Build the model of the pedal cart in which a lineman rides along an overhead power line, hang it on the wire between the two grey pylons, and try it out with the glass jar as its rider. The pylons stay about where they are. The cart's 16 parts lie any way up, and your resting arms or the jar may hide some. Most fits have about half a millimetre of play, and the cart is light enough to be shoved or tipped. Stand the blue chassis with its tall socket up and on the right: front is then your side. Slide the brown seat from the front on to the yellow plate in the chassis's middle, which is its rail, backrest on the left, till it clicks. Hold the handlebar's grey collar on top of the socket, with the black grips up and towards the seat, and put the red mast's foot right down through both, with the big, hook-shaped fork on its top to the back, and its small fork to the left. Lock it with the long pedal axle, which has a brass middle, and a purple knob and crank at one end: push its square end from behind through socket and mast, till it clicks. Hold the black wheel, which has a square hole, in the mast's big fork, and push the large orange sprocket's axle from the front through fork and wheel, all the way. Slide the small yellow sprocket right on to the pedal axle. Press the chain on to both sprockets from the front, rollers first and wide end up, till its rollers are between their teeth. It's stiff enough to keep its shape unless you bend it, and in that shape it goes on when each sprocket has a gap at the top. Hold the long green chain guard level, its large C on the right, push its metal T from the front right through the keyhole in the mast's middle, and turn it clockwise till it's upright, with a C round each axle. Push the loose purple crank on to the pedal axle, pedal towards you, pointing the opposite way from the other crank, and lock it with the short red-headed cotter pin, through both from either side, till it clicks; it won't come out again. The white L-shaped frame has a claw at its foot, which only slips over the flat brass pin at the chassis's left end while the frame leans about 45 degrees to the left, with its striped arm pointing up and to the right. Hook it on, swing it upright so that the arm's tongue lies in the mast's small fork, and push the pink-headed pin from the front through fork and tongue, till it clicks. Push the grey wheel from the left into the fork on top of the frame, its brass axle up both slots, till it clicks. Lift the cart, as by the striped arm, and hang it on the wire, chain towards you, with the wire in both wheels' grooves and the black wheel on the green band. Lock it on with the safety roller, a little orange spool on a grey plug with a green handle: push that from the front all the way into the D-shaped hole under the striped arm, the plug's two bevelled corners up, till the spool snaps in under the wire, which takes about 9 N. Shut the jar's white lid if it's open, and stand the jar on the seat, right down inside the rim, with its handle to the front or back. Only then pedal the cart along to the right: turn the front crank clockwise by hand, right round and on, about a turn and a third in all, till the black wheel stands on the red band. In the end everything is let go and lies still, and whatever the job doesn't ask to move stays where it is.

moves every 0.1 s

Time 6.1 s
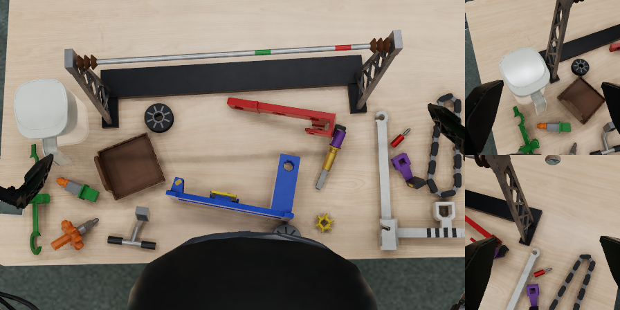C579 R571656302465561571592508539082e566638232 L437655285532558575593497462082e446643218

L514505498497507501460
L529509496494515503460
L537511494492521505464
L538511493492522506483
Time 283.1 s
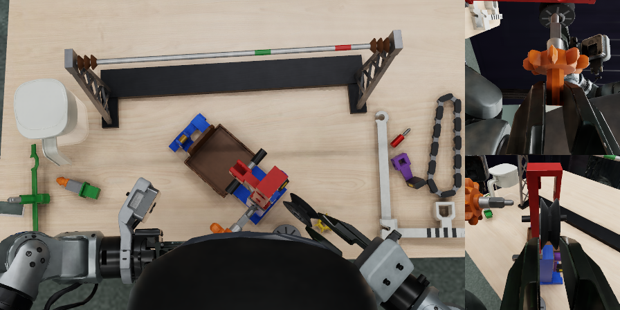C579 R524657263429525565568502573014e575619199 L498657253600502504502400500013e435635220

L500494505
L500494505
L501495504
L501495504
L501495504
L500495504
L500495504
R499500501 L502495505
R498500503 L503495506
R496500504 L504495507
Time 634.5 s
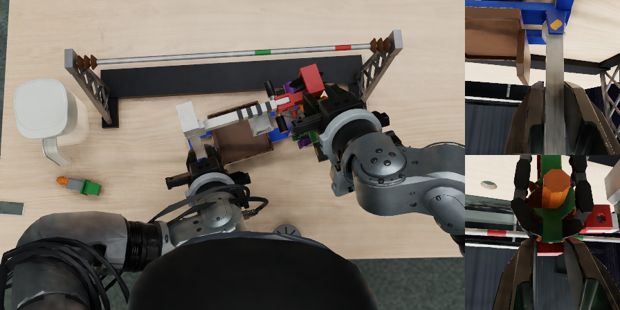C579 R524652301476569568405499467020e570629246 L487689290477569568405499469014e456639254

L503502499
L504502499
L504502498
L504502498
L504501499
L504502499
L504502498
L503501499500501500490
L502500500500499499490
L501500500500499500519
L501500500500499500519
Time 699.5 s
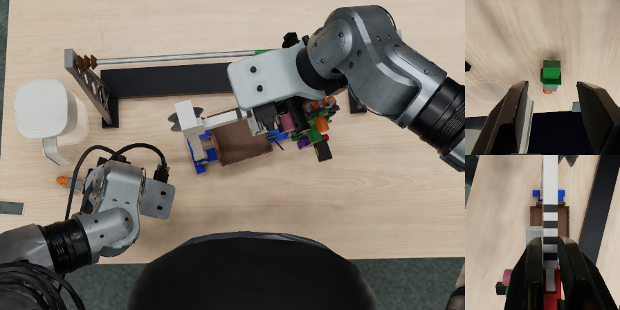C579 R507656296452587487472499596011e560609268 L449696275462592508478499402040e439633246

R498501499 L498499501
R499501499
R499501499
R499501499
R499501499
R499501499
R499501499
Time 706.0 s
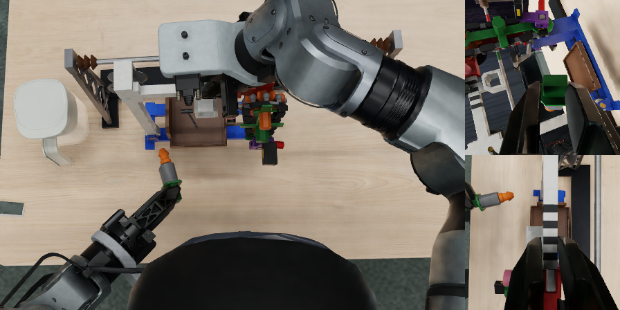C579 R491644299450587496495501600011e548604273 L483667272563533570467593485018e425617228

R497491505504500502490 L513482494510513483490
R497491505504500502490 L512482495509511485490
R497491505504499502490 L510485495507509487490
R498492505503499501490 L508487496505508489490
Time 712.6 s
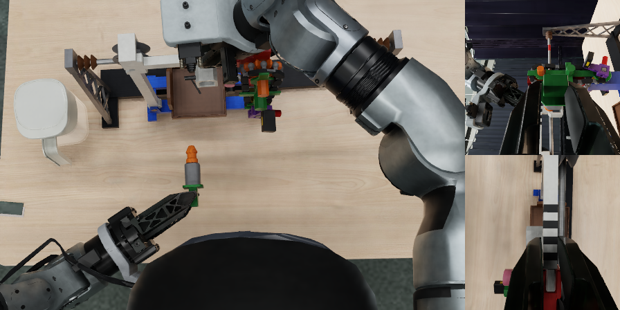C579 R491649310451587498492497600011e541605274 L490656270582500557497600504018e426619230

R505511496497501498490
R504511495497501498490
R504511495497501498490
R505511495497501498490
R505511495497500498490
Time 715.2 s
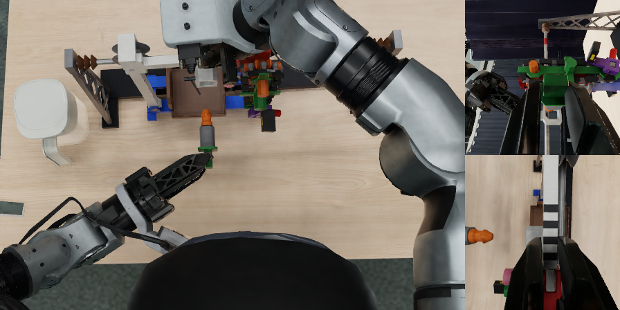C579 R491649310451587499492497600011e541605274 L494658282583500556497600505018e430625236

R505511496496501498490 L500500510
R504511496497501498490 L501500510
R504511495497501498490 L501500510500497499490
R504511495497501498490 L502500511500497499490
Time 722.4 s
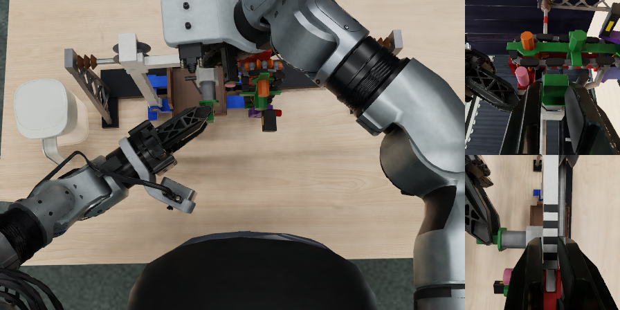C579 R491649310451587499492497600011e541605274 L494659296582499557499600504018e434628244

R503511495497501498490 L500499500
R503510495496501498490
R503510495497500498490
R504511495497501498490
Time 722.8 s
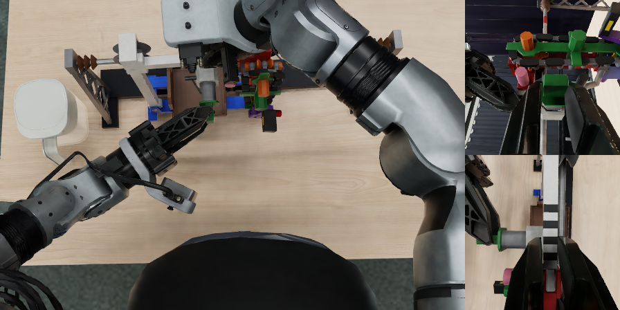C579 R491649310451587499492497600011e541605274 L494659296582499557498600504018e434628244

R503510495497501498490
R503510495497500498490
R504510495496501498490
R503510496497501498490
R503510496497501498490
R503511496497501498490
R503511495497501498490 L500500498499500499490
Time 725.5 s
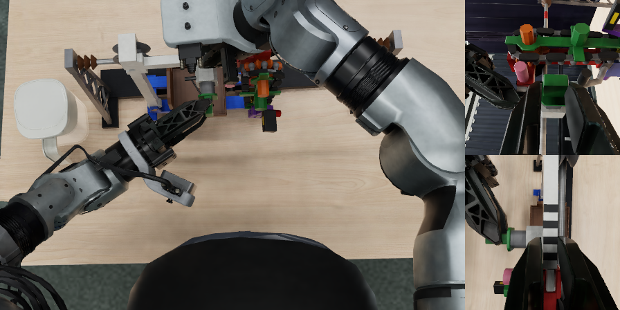C579 R491649310451587499492497600011e541605274 L494658299582499557499600503018e435628245

R504510495497501498490
R504510496497501498490
R503510495497500498490
R503510495497501498490
R503510496497501498490
R503510495497501498490
R503510495497501498490
R503510495497500498490 L500500502
R503510495496500498490 L499500503
R503511495496500498490 L499500505
R502511494496500498490 L499500506
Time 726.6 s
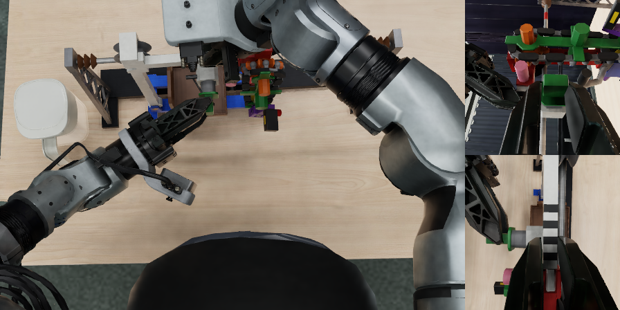C579 R491649310451587499492497600011e541605274 L494658299582499557500600503018e435628245

R502511493497500498490 L498501507
R501511492496500498490 L498501507
R501512492496500498490 L498500507501498501490
R501512491495500498490 L498500507
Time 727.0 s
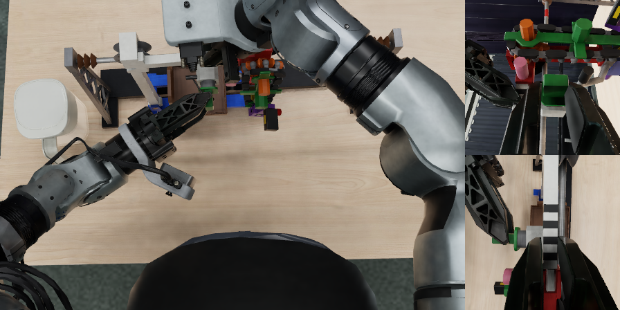C579 R491649310451587499492497600011e541605274 L494658301582498557500600503018e436628246

R500512491495499498490 L497499507
R500512490495499498490 L496498508501498501490
R501512490495499498490 L496497507502497501490
R500512489495499498490 L496496508502497501490
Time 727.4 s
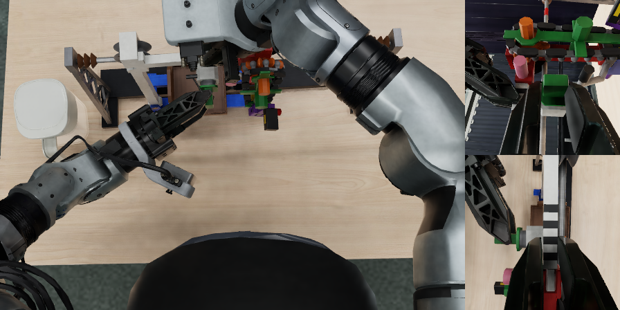C579 R491649310451587499492497600011e541605274 L494658301582498557500600503018e436628247

R500513489495499498490 L495495509503496501490
R500513488495499498490 L494495511503496502490
R500513488495499498490 L494495510503496501490
R499513487494498498490 L494495509503497501490
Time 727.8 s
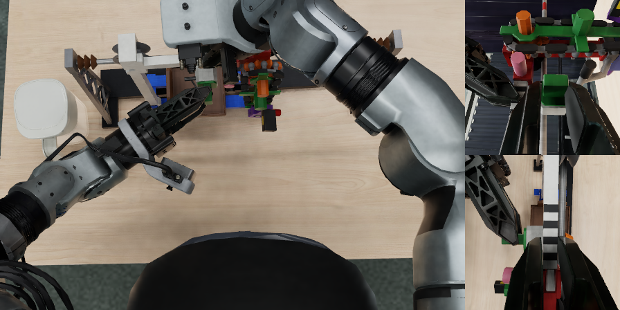C579 R491650310451587499492497600011e541605274 L493658302581500558498600503018e436628247

R500513488494499498490 L495495506503498500490
R501513489495499498490 L496495506503498500490
R502512492495500498490 L498496503502498500490
R502511493496500498490 L499497501501499499490
R504511495497501498490 L499499499501500500490
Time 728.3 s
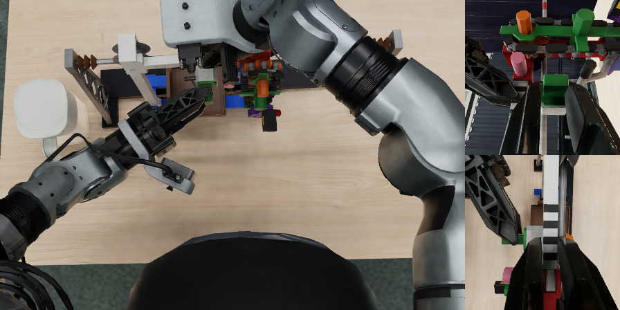C579 R491650310451587498492497600011e541605274 L493658302581500558498600503018e436628247

R504510497497501498490 L500501497500500500490
R504510496497501498490 L500501498
R503508497497501499490
R502507497 L500500498
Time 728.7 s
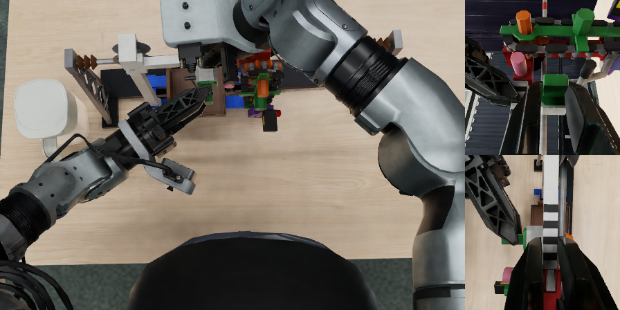C579 R491650310451587498492498600011e541605274 L494658302581500558498600503018e436628247

R502507496
R502507497
R502507496
R502507496
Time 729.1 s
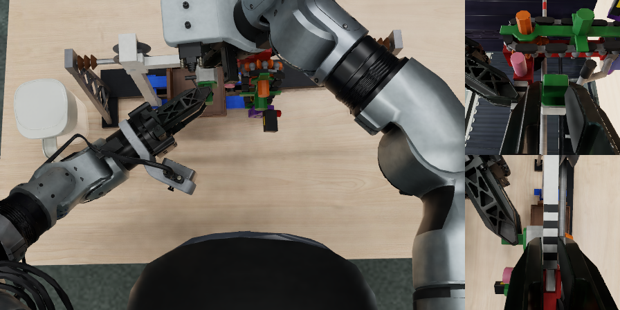C579 R491650310451587498492498600011e541605274 L494658302581500559498600503018e436628247

R502507496
R502507496
R502507496
R502507496
R502507496
R502507497
R503507497
R503507497
R502506497
R503506498
R503507498
R503507498
R502506497 L500500500500500500519
R502506497 L500500500500500500519
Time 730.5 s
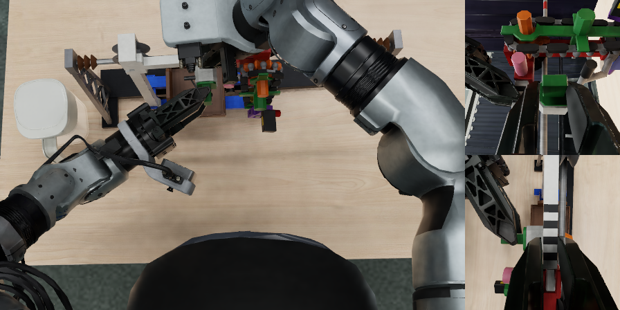C579 R491650310451587498492498600011e540605274 L493658302581499559498600503027e435628246

R502507497 L500500500500500500515
R503507497
R503507498
R503506497
R503507498
R503507497 L500500500
R503507498 L499500500
R502506497 L495500497
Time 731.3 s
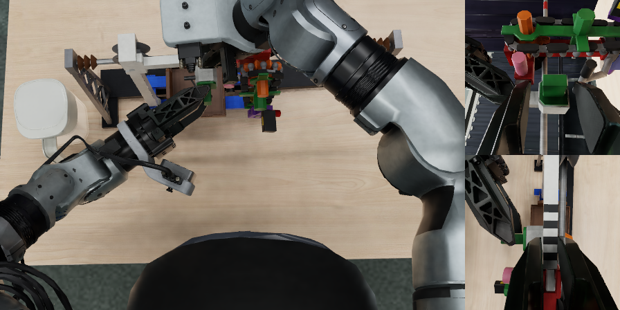C579 R491650310451587498492498600011e540605274 L493658302581499559498600503035e435628246

R503507497 L492500495
R503507497 L488500491
R503506498 L486499489
R503507497 L486499490
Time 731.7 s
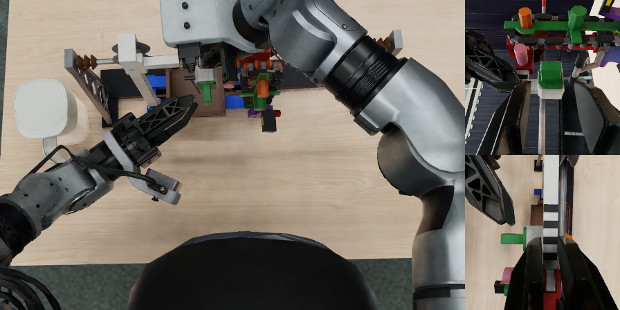C579 R491650310451587498492498600011e540605274 L488659299581500559498600503035e433626244

R503507497 L490498491
R503506497 L491497493501497497500
R503507498 L491495495501493495500
R503507498 L488493496501487492500
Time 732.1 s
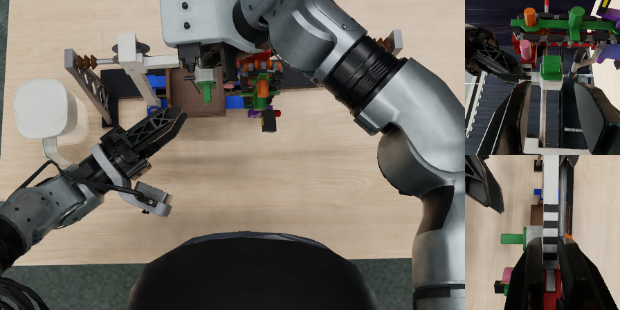C579 R491650310451587498492498600011e540605274 L485658296578497563501600503035e431625240

R503506498 L484489497500482489500
R502506497 L482488497499480488500
R502506497 L482488498498480488500
R502507497 L483489498497480488500
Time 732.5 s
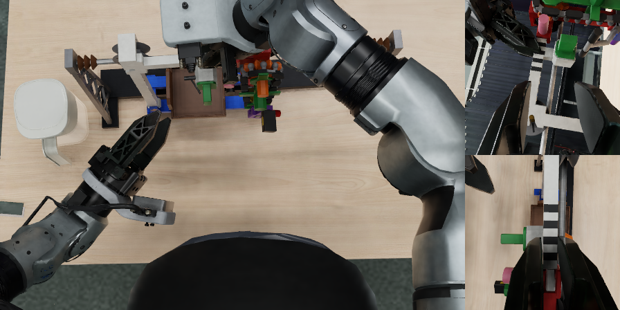C579 R491650310451587498492498600011e540605274 L480656294563490577512599503035e430626234

R503506497 L482490497496480488500
R503506497 L482491496495481488500
R502507497 L483492496494481488500
R503507498 L484494496493482488500
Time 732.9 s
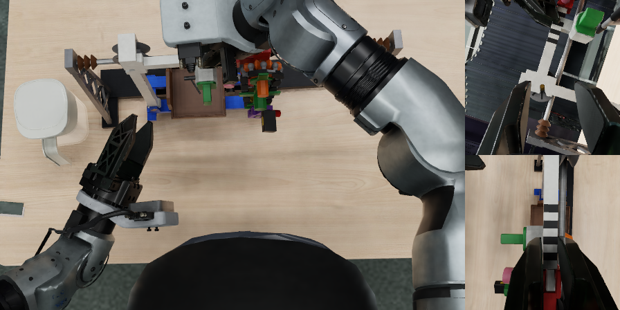C579 R491650310451587498492498600011e540605274 L473653292539488591527596501035e429626228

R503507498 L484495495493482487500
R503507497 L484496495492482487500
R502506497 L484497494491483487500
R502506497 L485498495490483486500
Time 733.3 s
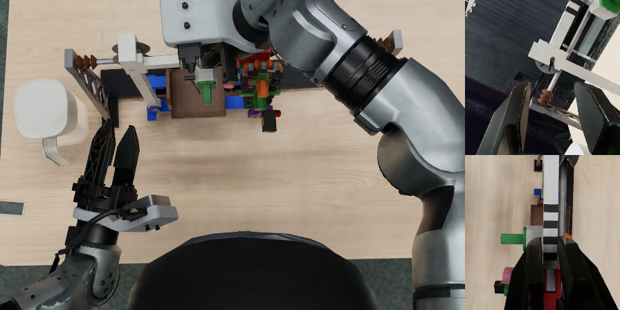C579 R491650310451587498492498600011e540605274 L467651290517493598542591499035e429626223

R503507497 L485499494490484486500
R503507497 L485501494489484486500
R503506498 L485502494489485486500
R503506498 L486504495489486485500
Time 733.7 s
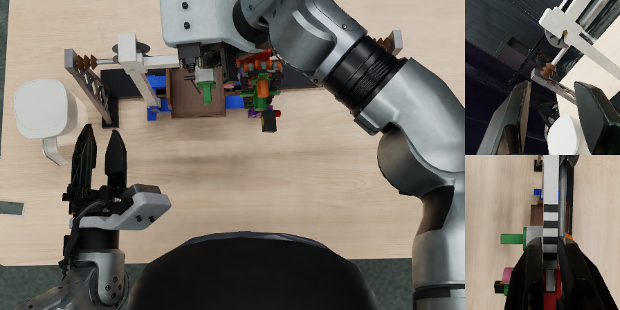C579 R491650310451587498492498600011e540605274 L462651289498504600556583498035e430627219

R503507498 L485505495489486485500
R502507497 L485506494488487484507e505503486
R502506497 L486507494488487484507e505503486
R502506497 L486508495488488483500
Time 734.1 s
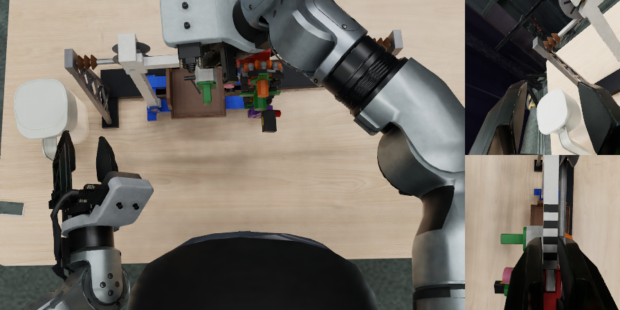C579 R491650310451587498492498600011e540605274 L456653287483520597571570498042e431627215

R503507497 L486509496488489483500
R503507497 L486513495488489483500
R503506497 L486514496488490483500
R503506498 L486516496488490482500
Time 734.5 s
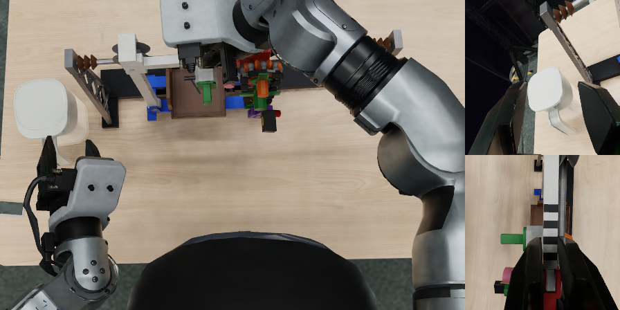C579 R491650310451587498492498600011e540605274 L450657286476536590583555500042e432628213

R503507497 L485517496489491481500
R503507498 L485521496489491480500
R503507497 L484523497489491480500
R503506497 L483525498490492480500
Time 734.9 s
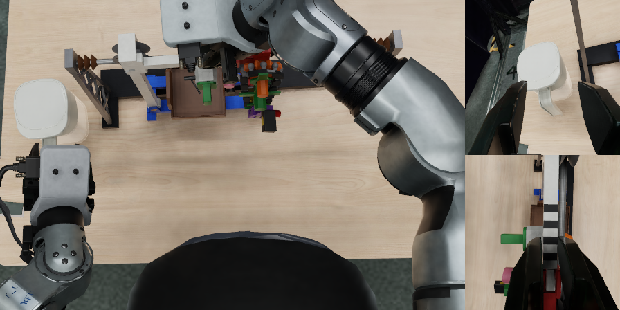C579 R491650310451587498492498600011e540605274 L445663286477553582594535504042e432627211

R502506497 L483527498490492480500
R503507497 L483528498492493481500
R503507498 L486525498493494484500
R502506497 L488521499495495487500
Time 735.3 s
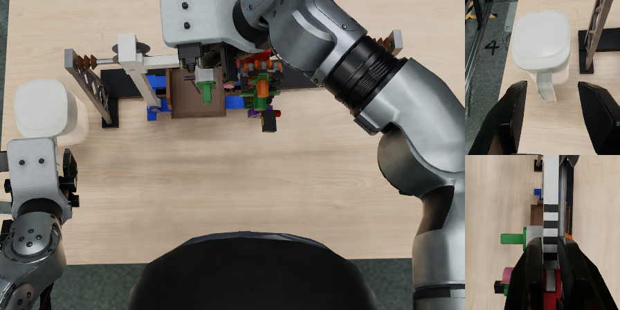C579 R491650310451587498492498600011e540605274 L439672286482565574598516509042e433628210

R503507497 L492516499496497490500
R503506497 L494513499497498492500
R502506497 L495511499498498493500
R503507498 L495510500499498494500
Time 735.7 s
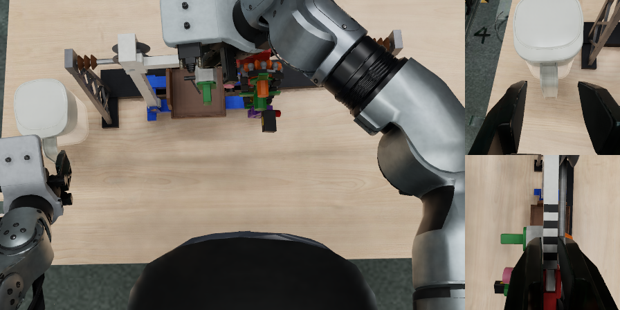C579 R491650310451587498492498600011e540605274 L437676286486569572599508512042e433628211

R503507498 L496509499499498495500
R503506498 L497508499499499496500
R502506497 L497508499498499496500
R502506497 L497508500498499495500
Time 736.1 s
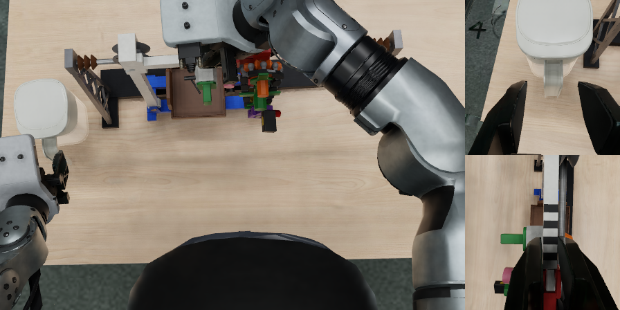C579 R491650310451587498492498600011e540605274 L436678286488570571599504513042e433629211

R502506497 L498507499499499496500
R502506497 L499504498
R502506497 L500502498
R503507497 L500501498
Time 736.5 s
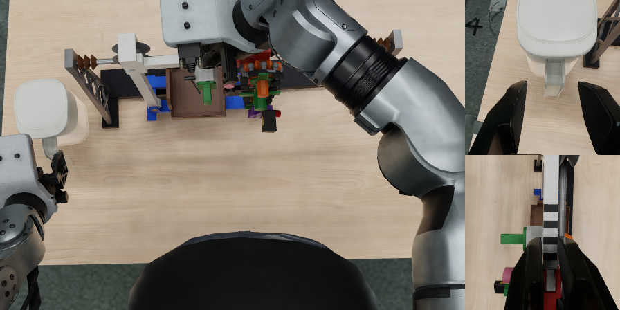C579 R491650310451587498492498600011e540605274 L435679286490570570599501513042e433629212

R503507497 L500501498
R502506497 L500502498
R503506497 L500502498
R503507497 L500502498
R503507497 L501502498
R503507498 L501502498
R503507498 L500502498
R503506497 L501502498
R502506497 L500502498
R502507497 L500502498
R503507498 L501502498
R502506497 L501502498
R502506497 L501502498
R502506497 L501502498
R503507497 L501502498
R502507497 L500501498
R502506497 L500501498
R503506497
R503507497 L500506504499500500500
R503507497 L500511508498500500500
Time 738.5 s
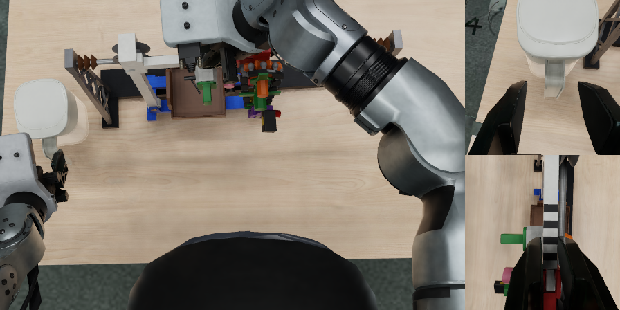C579 R491650310451587498492498600011e540605274 L435680287490570570599500514042e433630213

R503507498 L501512506
R503507497 L499513503
R503507497 L499511504
R502506497 L499510506
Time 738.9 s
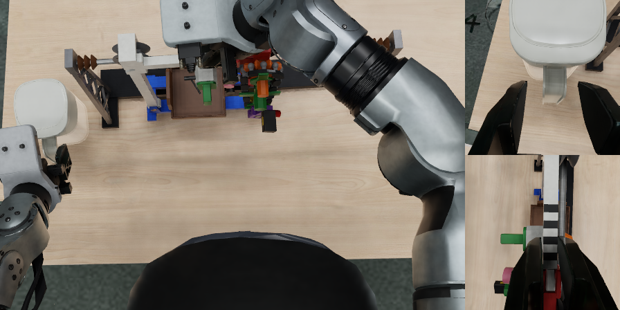C579 R491650310451587498492498600011e540605274 L435684289490572569599500514042e434632216

R502506497 L499508505
R503507497 L499507504
R503507497 L499506505
R503506498 L500506505
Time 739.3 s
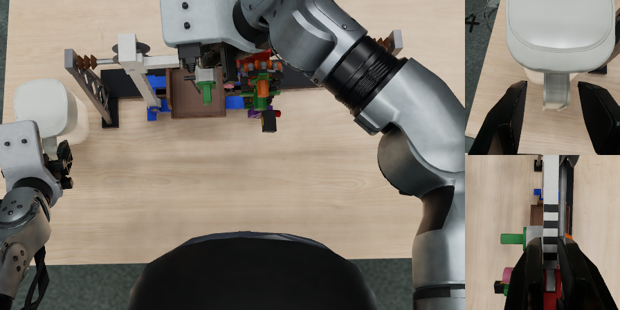C579 R491650310451587498492498600011e540605274 L435686291490572569599500514042e435633218

R503507497 L500505504
R503507497 L500504502
R502506497 L500502502
R503507497
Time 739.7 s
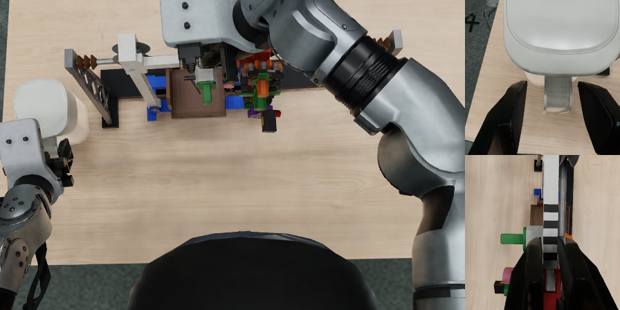C579 R491650310451587498492498600011e540605274 L435687292490572569599501514042e435634219

R503507497 L501500501500500500460
R503506498 L501500501500500500460
R503506498 L501500501500500500472
R503507497 L501500501500500500480
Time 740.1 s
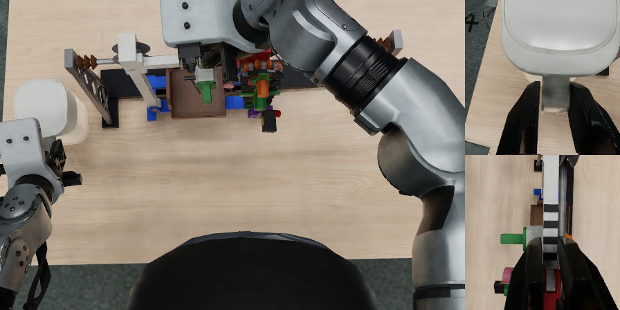C579 R491650310451587498492498600011e540605274 L435687292490572569599500514020e435634219

R502506497 L501500500500500500480
R502506497 L501500501500500500480
R503507497
R503507497
R503506497
R503506497
R503507497
R503507497
R503507498
R503506498
R503507497 L500496500
R502506497 L500491500
R502506497 L500483500
R503507497 L499477501
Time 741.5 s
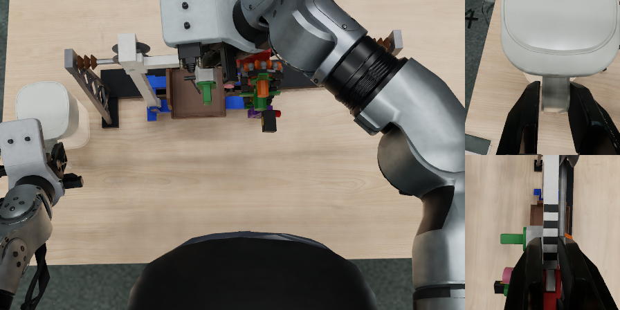C579 R491650310451587498492498600011e540605274 L435686290490574566599501513020e434633219

R503507497 L498474505503500500490
R503507497 L499474507504500500490
R503507497 L501485498504499500490
R503506497 L504495490503498500490
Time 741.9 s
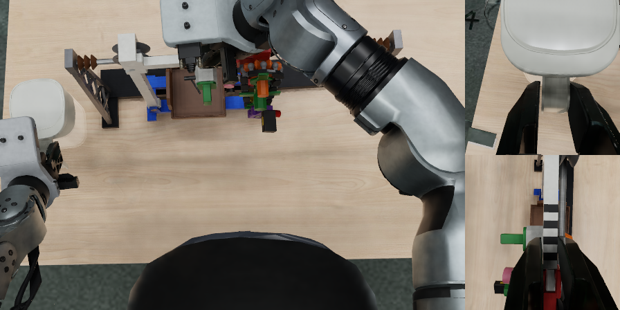C579 R491650310451587498492498600011e540605274 L436682289491575566599500514020e433631216

R502506498 L510501482504498501490
R502506498 L515501478505499501490
R503506498 L513498486505501501490
R502506497 L519495488504503501490
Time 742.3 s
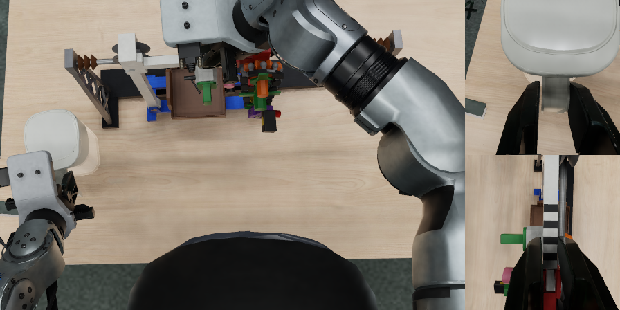C579 R491650310451587498492498600011e540605274 L441684280490574566599500515020e436631209

R502506497 L524493487505505502490
R502506497 L521495488504505501490
R502506497 L526492492504507500490
R502506498 L531487496504508500490
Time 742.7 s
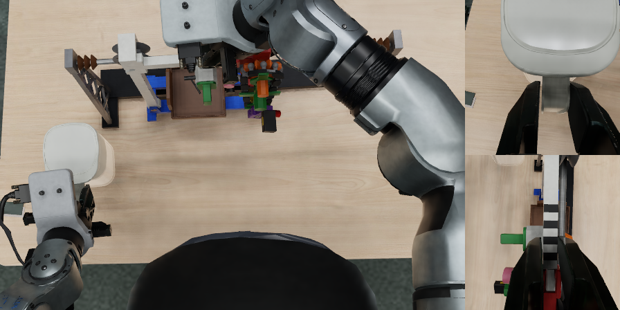C579 R491650310451587498492498600011e540605274 L448683275493573568600501509020e437630205

R502506498 L528488497504507499490e506502493
R503506498 L530488499502507500490e507505497
R502506497 L533485501502507501490
R502506497 L529486502502507500490
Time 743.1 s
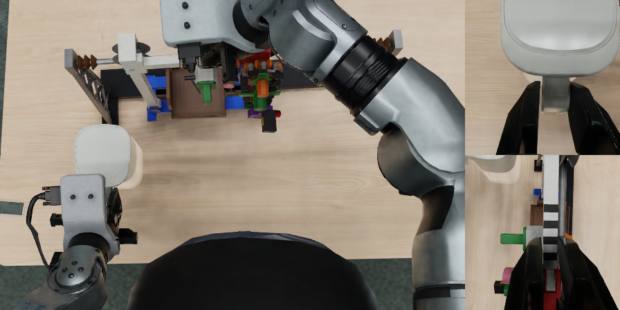C579 R491650310451587498492498600011e540605274 L459680274499573569600501500020e439632204

R502506497 L531486504502506499490
R502506497 L532486506502504500490
R502506497 L529486505502504499490
R502506497 L531488503
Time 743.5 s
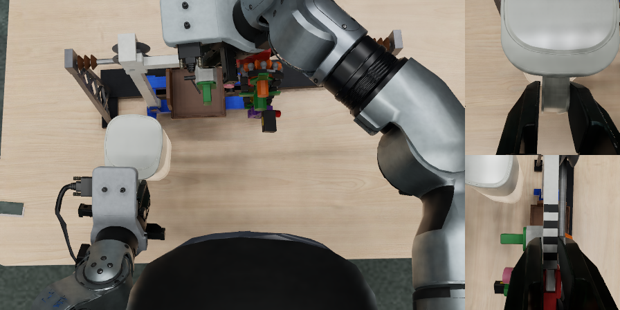C579 R491650310451587498492498600011e540605274 L468676276502572570600502495020e442636208

R503506498 L532490504500500499490
R503506498 L531489505
R502506498 L528493502500499498490
R502506497 L524495502499497500490
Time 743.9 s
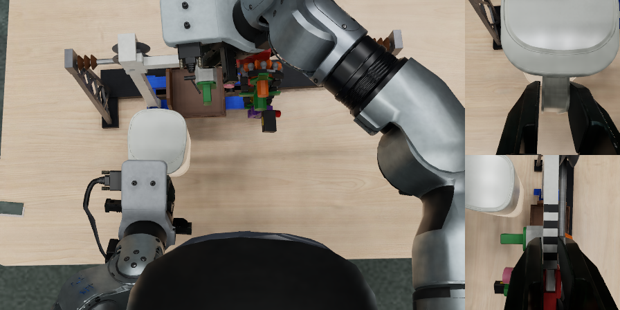C579 R491650310451587498492498600011e540605274 L477674278501571570600502497020e447642213

R502506497 L526493504501497498490
R502506497 L521496501500498499490
R502506498 L517498500500498500490
R502506498 L515497502501498500490
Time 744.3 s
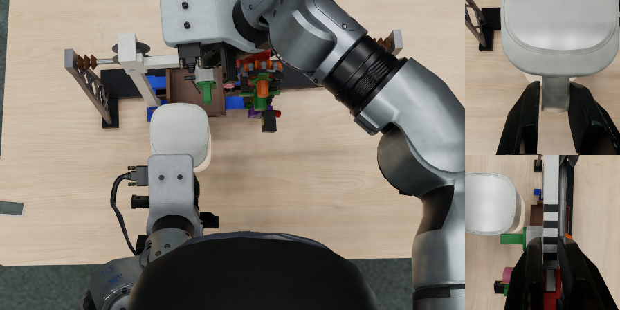C579 R491650310451587498492498600011e540605274 L484673279499572570600501501020e454646216

R503506497 L513498502501498499490
R502506497 L511497502501498499490
R502506497 L511497502
R502506498 L511496502501498499490
